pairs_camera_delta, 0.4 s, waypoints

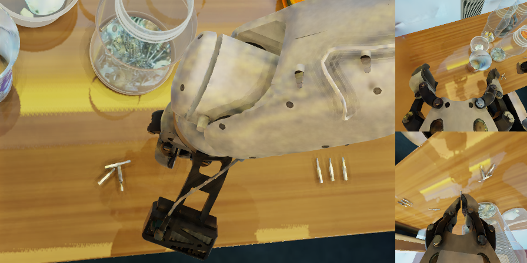R -21 18 835, -23 22 95, -93 -34 -15, 2. L -289 -78 612, 7 -65 76, 95 26 14, 120. Camera 847, 22 -22 -95

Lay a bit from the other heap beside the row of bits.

R: position x=+129 y=-3 z=+32 rotation rx=+4.6 ry=-3.9 rz=-17.8 grip=-2
